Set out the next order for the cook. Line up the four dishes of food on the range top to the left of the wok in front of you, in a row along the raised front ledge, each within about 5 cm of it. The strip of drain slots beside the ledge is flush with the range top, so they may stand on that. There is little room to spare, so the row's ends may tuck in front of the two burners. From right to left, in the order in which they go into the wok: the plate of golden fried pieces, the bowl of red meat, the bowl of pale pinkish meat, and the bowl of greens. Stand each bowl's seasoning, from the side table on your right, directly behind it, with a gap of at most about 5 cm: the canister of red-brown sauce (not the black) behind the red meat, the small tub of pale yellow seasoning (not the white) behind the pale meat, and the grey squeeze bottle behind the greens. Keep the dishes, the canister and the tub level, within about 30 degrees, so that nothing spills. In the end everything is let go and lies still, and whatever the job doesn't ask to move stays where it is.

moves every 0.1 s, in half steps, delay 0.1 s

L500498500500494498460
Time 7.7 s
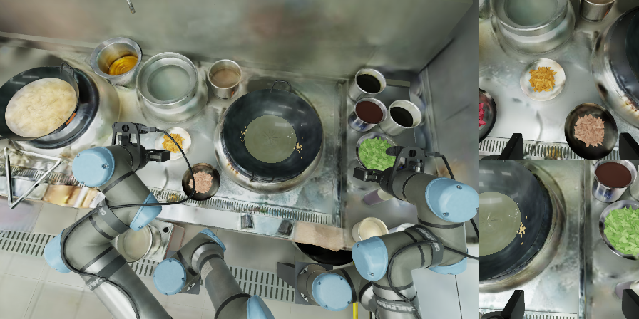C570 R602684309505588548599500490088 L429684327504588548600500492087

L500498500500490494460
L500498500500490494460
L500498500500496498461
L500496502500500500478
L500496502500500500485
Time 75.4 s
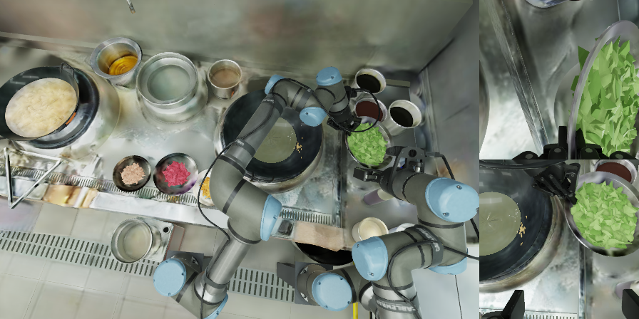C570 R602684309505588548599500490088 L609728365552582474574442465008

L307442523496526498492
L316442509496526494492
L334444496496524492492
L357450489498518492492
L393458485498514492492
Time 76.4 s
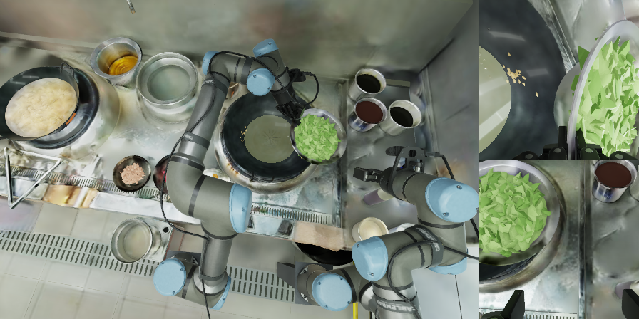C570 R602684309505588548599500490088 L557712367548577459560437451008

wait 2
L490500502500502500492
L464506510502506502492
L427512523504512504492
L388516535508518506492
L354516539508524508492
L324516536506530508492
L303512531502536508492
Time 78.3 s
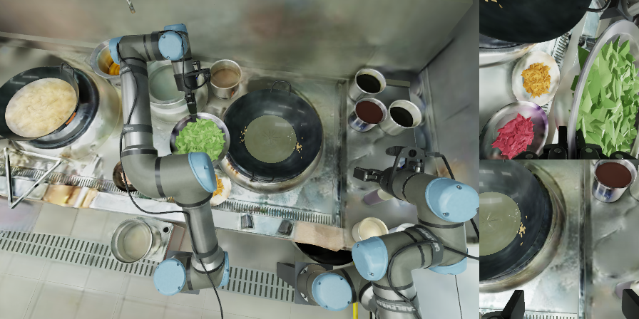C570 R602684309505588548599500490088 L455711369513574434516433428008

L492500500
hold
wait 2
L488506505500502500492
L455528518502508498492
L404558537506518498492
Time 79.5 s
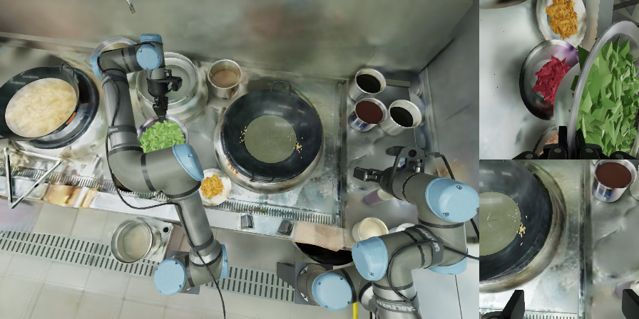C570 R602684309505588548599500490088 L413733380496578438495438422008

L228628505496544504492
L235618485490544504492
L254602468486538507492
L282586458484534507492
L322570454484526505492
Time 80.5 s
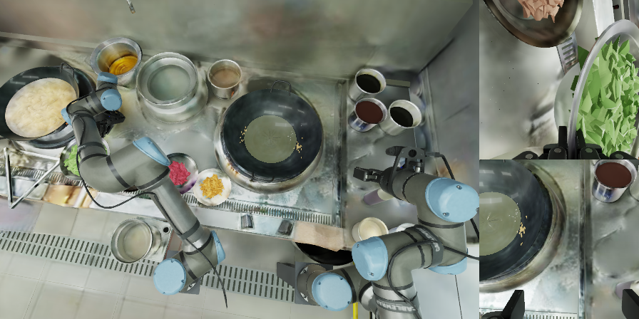C570 R602684309505588548599500490088 L332767372464569437466428440008

hold
hold
hold
hold
L494540504
L484614509502498498492
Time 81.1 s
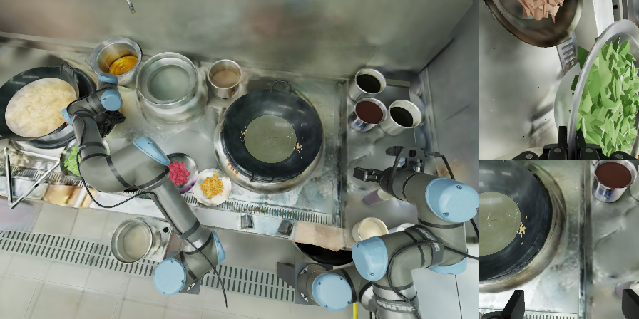C570 R602684309505588548599500490088 L332768372464569437467427440008

L482648507
L490606498
L500538494
L502504496
L502504496
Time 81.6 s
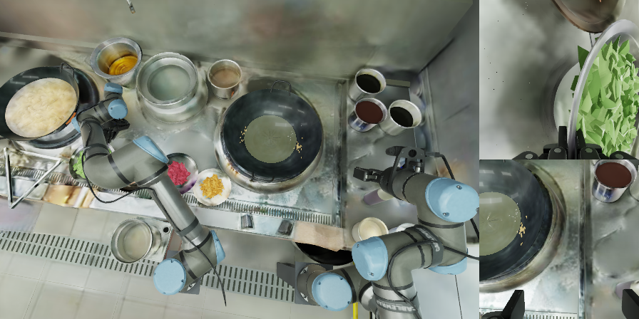C570 R602684309505588548599500490088 L329786374464570438467428439008

L502504496
L502504496
L502502496
L502502496
hold
L500502500
L500502500
L500504500
L500506500
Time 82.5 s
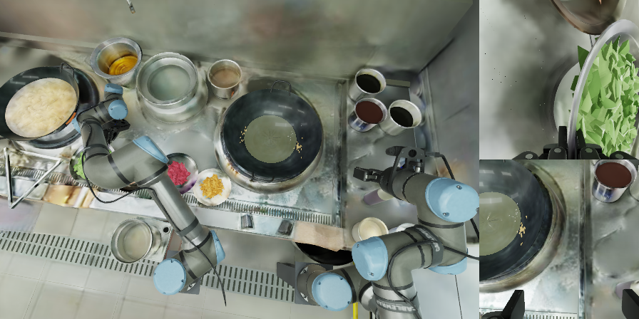C570 R602684309505588548599500490088 L330787373465570437466428439008

L500506500
L500508500
L500510500
L500510500
L500510500
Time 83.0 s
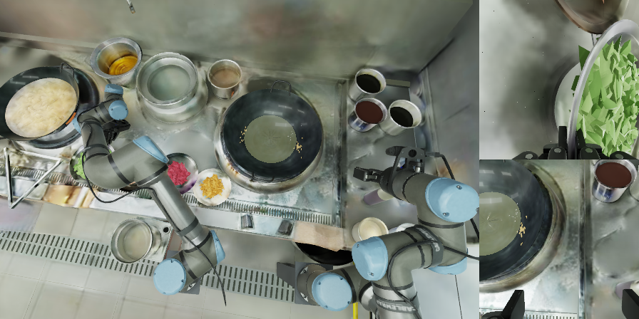C570 R602684309505588548599500490088 L329788373465570438466428439008

L500508500
L500506500
L500504498
hold
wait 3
L502502500500500500523
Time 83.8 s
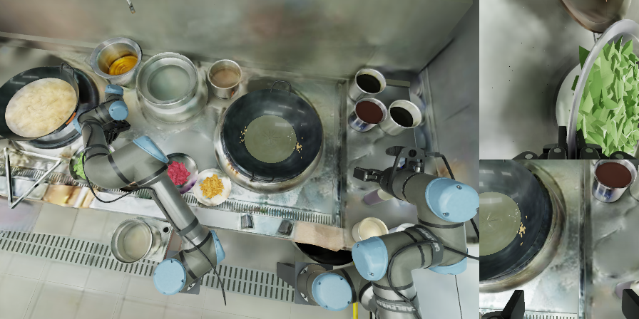C570 R602684309505588548599500490088 L329789373465570438466428439009

L502500500500500500523
L502500500500500500523
L500498500500500500513
hold
hold
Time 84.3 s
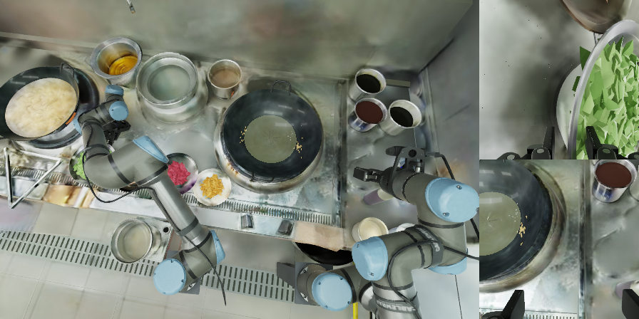C570 R602684309505588548599500490088 L329789373465570437466428439032

L509482518
L524448549
L531432565
L522454543
L507486514
L498498502
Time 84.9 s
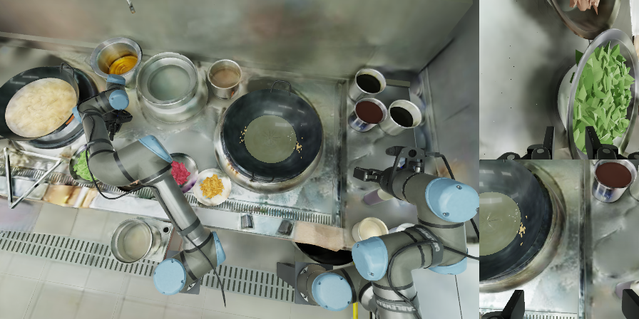C570 R602684309505588548599500490088 L334781381465569437466428439032

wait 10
R508498502498504500500
R532496502492512500500
R568492503484524501500
R604492499474534503500
R632492494468544508500
R651496485467550512500
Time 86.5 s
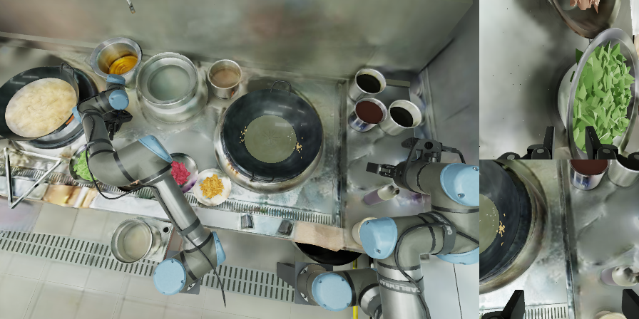C570 R615683309511593536597499474088 L334780381465570437466428439032

R665500474467554514500
R666504460467554516500
R660508450471552517500
R640510445475546519500
R610512451483536517500
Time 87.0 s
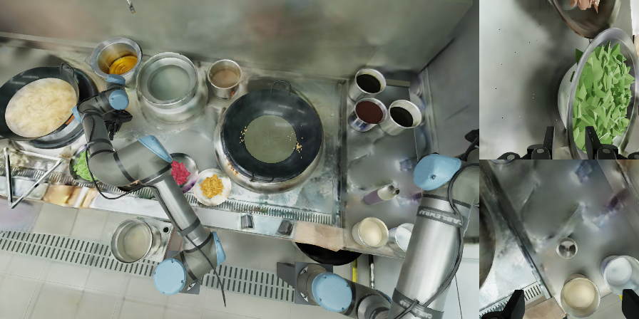C570 R651683301508599508579498438088 L334780381465570437466428439032

R569508467488522511500
R529504485496510504500
R508500498
hold
hold
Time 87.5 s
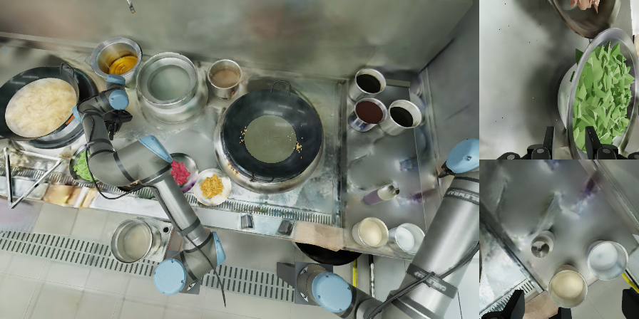C570 R662684296503600500570498428088 L334780381465570437466428439032

hold
L500498500502496504540
L500498500504492508540
L500498500504492508540
L502500500502498504540
L502500500500500500529
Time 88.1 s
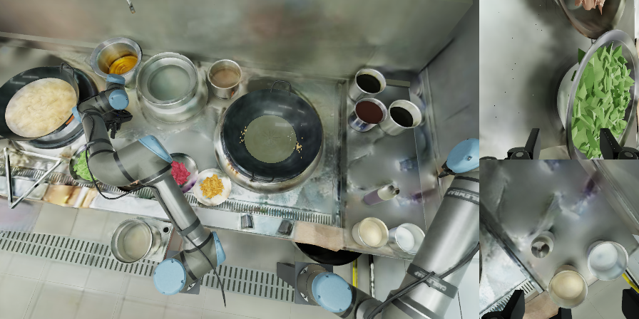C570 R662684296503600500570498428088 L334780381464570438471428436064

L502502500498500500516
L504504498
L502506500
L502504500
L502504498
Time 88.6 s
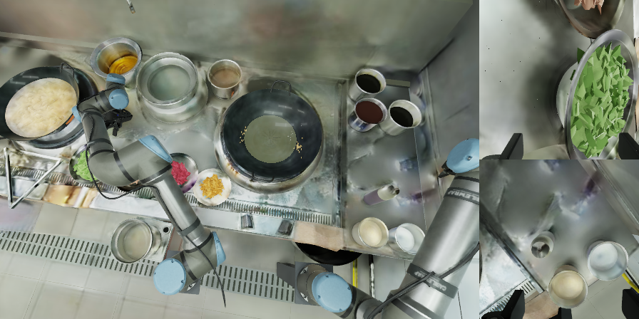C570 R662684296503600500570498428088 L334780381464569437471428437087

L502504498
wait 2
L516496505502500500500
L561476523510500502500
L628448544524498503500
L697416561536496506500
L757396560544492504500
L804386544550492502500
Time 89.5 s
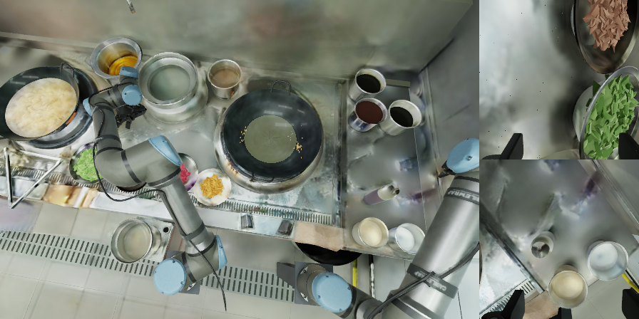C570 R662684296503600500570498428088 L359771389464577448474438426087

L707420520534494498500
L724420499536494496500
L757416476540492490500
L733422475536494490500
L726428449533494486500
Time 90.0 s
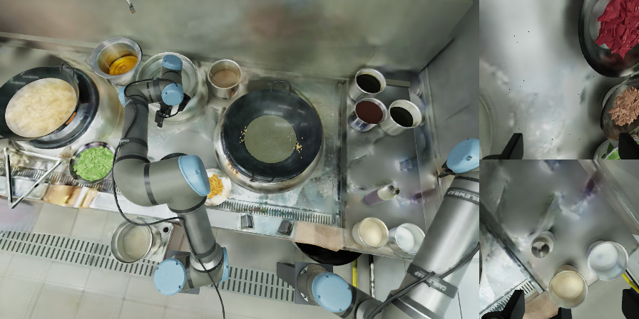C570 R662684296503600500570498428088 L417751390469591472477464409087

L737432423533494482500
L713436428529494485500
L684444417525496481500
L674452404521494479500
L714442370525496473500
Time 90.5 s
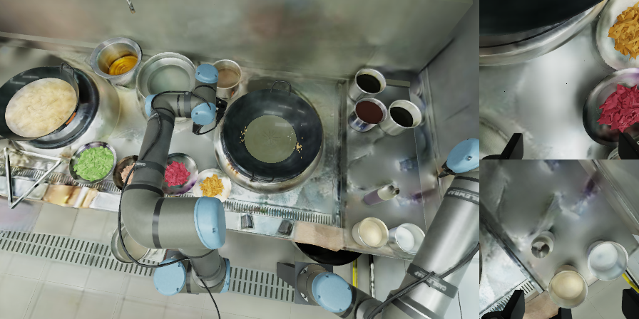C570 R662684296503600500570498428088 L462739375481598491478487403087

L655458393517496479500
L593476430511498485500
L539488468506498494500
L510494494
hold
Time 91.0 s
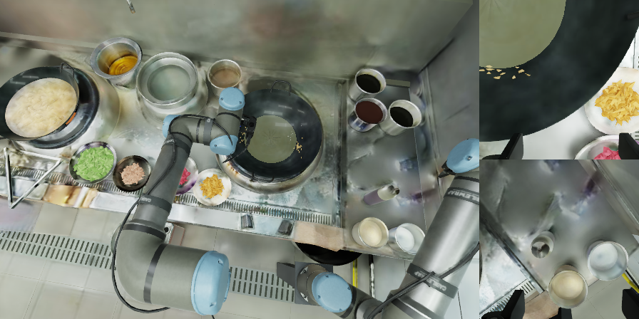C570 R662684296503600500570498428088 L489733357494600501480500402087

hold
L500496502
L500496502
L500496502
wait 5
L532500506502500496500
L623506524507500482500
L756512532510502463500
L709514522507502470500
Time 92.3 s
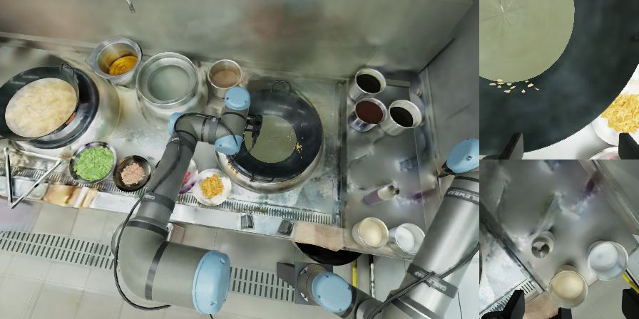C570 R662684296503600500570498428088 L501732359500600504480504402087

L780514495502506462500
L858512449496508450500
L826512449496508454500
L829510394486510455500
L841508336478514453500
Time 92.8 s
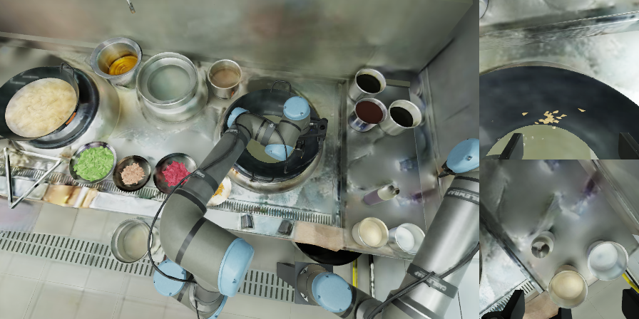C570 R662684296503600500570498428088 L571734354535594504478512403087

L803510345478514459500
L742508328476514467500
L696506333477514473500
L673506348479514479500
L584508414487508489500
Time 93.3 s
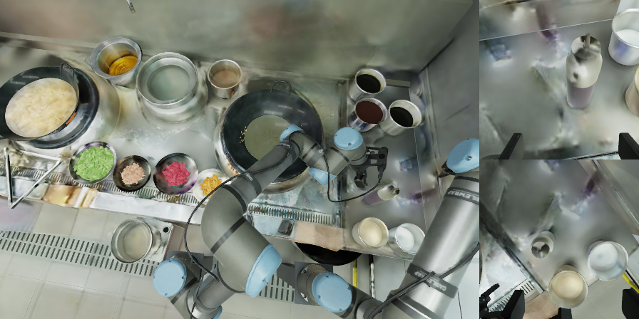C570 R662684296503600500570498428088 L630734317558579483470502405087

L525506473
L521506477
L500504500
L500504500
L498506500
L500506500
L500506500
L500504500
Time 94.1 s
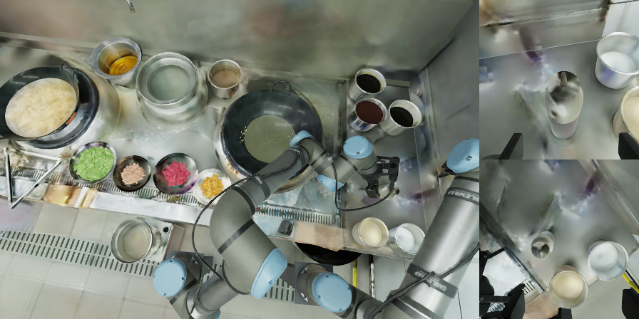C570 R662684296503600500570498428088 L637735310561577479468500405087

hold
hold
L536538494
L599608475
L626640464
L585594470
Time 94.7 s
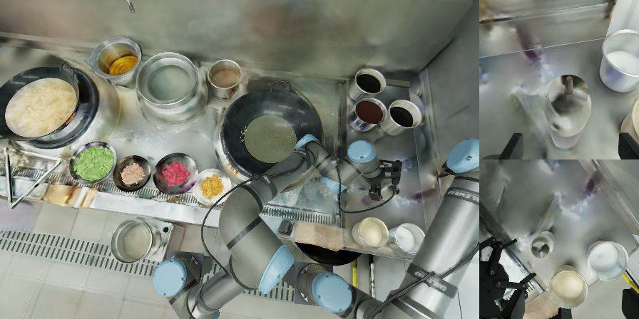C570 R662684296503600500570498428088 L647746307560577479468500405087

L526530491
hold
L500496500
L500496500
L500496500
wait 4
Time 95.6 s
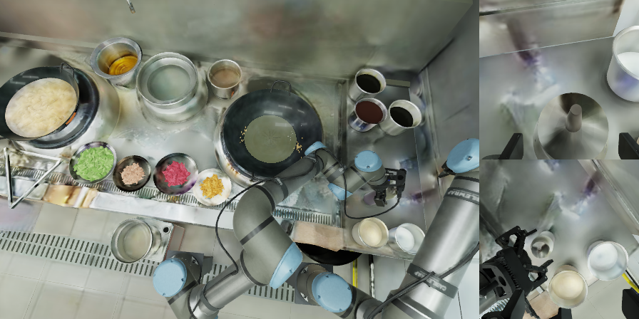C570 R662684296503600500570498428088 L654753305560577479468500405087

hold
L500500500500500500460
L500500500500500500460
L500500500500500500460
L500500500500500500460
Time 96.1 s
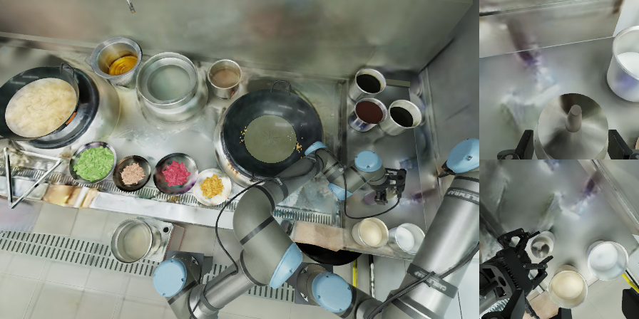C570 R662684296503600500570498428088 L654753305561577479468500405063

L500500500500500500460
L500500500500500500460
L486476509500496502460
L445418529500482502490
L390346549500464502490
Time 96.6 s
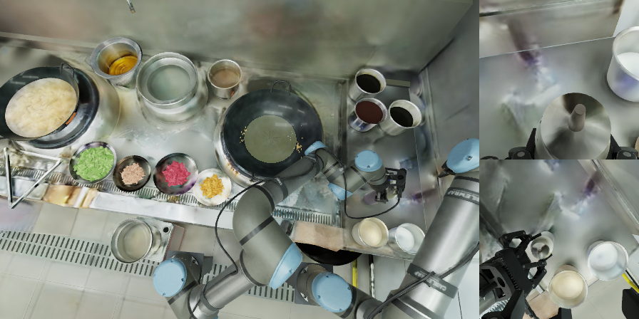C570 R662684296503600500570498428088 L652751306560577480469500405056

L338300556500450500490
L318298545500448500490
L329334526500454498490
L378392512500468498490
L442452505500484498490
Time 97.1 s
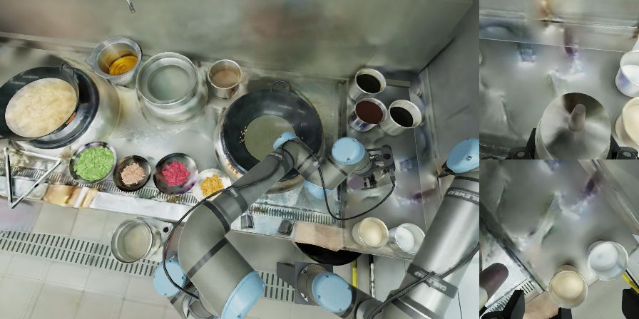C570 R662684296503600500570498428088 L619712315563577502503500400056

L484488503
hold
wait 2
L487500519500494502490
L449490564498480504490
L388478631498456506490
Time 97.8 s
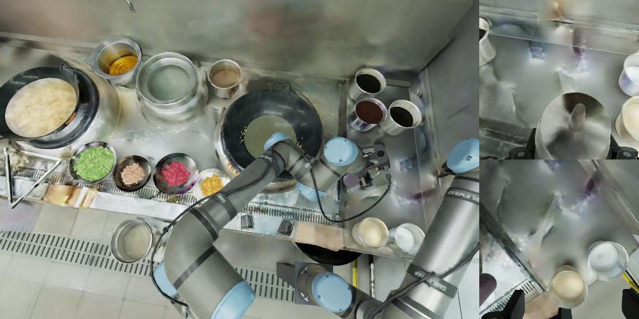C570 R662684296503600500570498428088 L613708317563577506509500400056

L319462689496434506490
L252452722496414506490
L321464649496440504490
L281460647498430504490
L223454647496416504490
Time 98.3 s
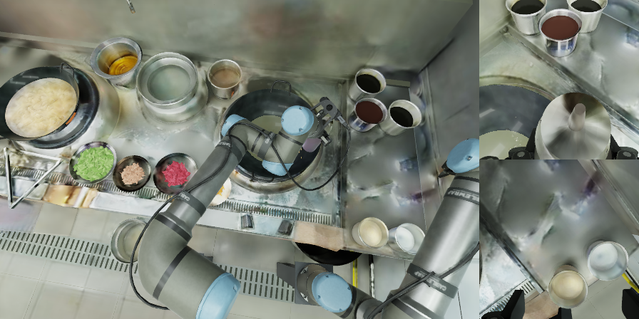C570 R662684296503600500570498428088 L574700354550580532555499416056

L244456634498424504490
L228456601498420502490
L187452577500408502490
L213458568502418502490
L223458525504420502490
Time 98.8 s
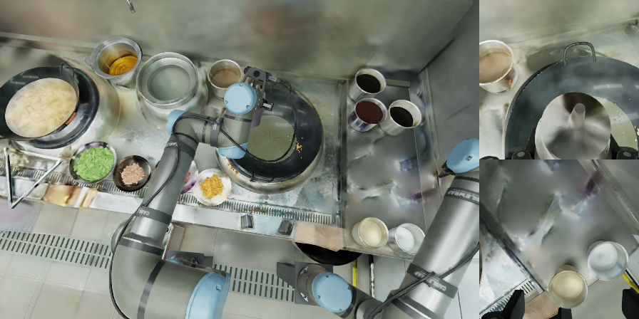C570 R662684296503600500570498428088 L500688382513581557597501477056

L209458494504416502490
L235458493504422502490
L270464467504432500490
L283468446506432500490
L303470449506440502490
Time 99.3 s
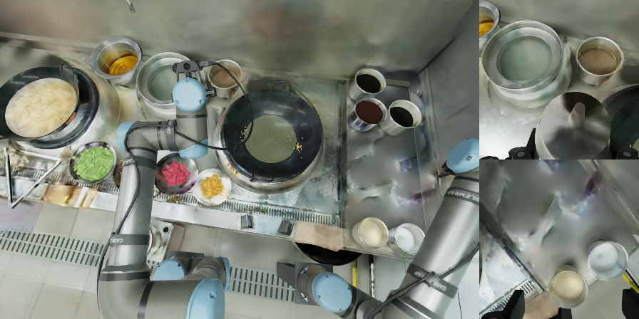C570 R662684296503600500570498428088 L453681380484580558597501525056

L353476447506452502490
L384482451504462502490
L379480448504460500490
L451492474502482500490
L490498492
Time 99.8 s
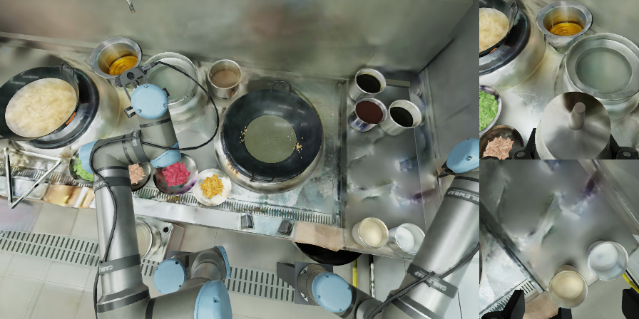C570 R662684296503600500570498428088 L420676368463577552581500558056

hold
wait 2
L490506506500498500490
L465524528498490500490
L427552556498478498490
L388584579498464496490
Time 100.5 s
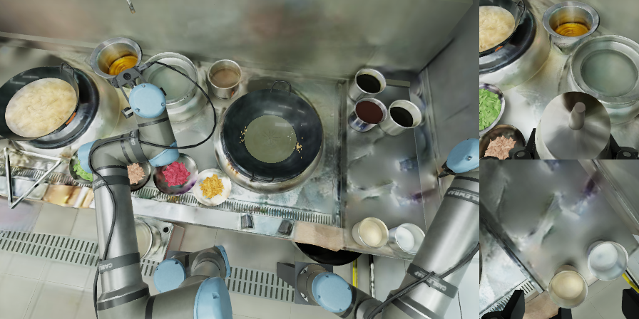C570 R662684296503600500570498428088 L416679370461577550578500562056

L352606593500454496490
L324636594498448498490
L304662589498444498490
L293686572500440500490
L292702552500440500490
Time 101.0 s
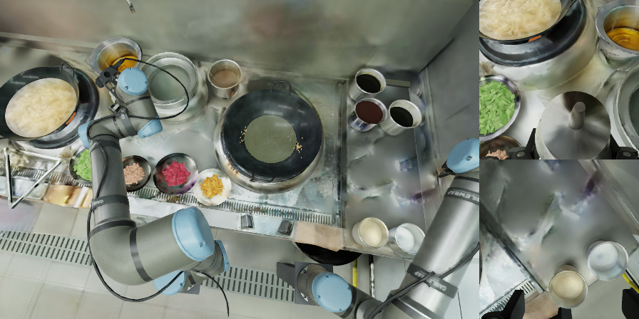C570 R662684296503600500570498428088 L380708389447579531550500586056

L299710530500442502490
L314708509500446504490
L337694492500450506490
L367668478500458504490
L401628479502468504490
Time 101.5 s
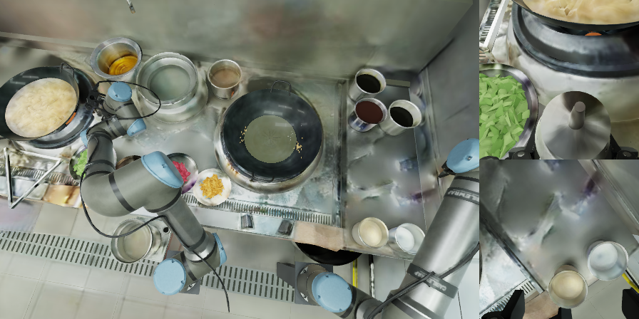C570 R662684296503600500570498428088 L339754393438578506510501600056

L439580483502480502490
L472534495500492502490
L490506500
L496498504
L498498504
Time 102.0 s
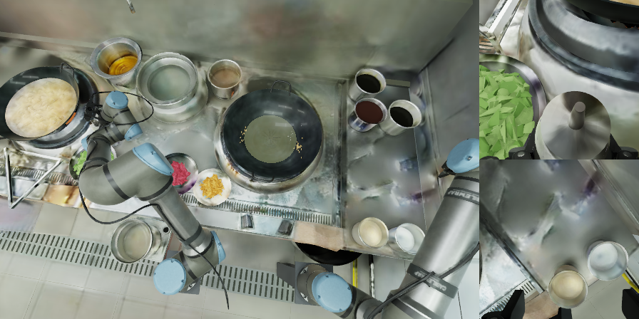C570 R662684296503600500570498428088 L329768390437577498498501600056

L498498504
L498500502
L498500502
hold
L498500500500500500531
L500498500500500500531
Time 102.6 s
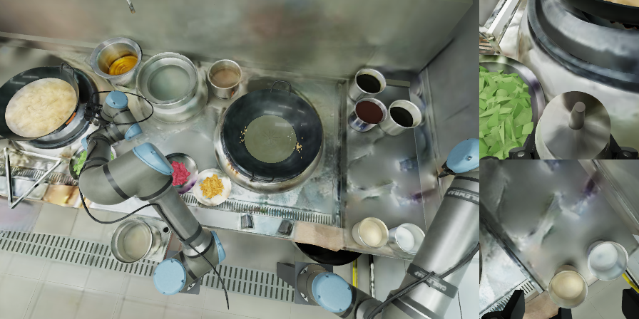C570 R662684296503600500570498428088 L329768390436577499498500600056

L500498500500500500531
L500498500500500500524
L500498500502500500511
hold
hold
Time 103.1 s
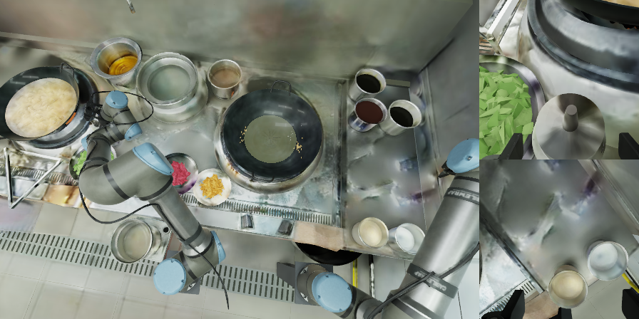C570 R662684296503600500570498428088 L328767390436577499498500600087

hold
L502502498
hold
L530466501
L586400502
L610370501
L574412500
